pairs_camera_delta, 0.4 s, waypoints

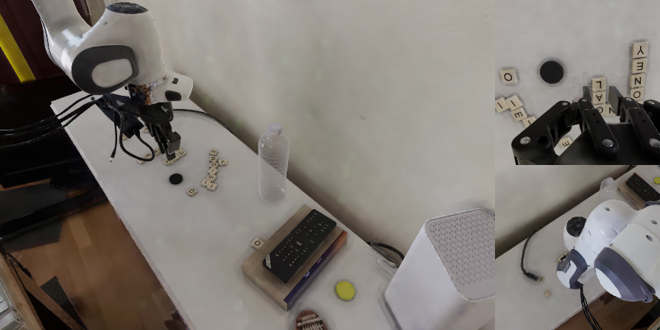R -200 -33 803, 3 70 71, -66 -52 54, 30. Camera 575, -3 -71 -70

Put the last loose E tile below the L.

position x=+57 y=-27 z=+4 rotation rx=+0.3 ry=+23.0 rz=+24.3 grip=-1
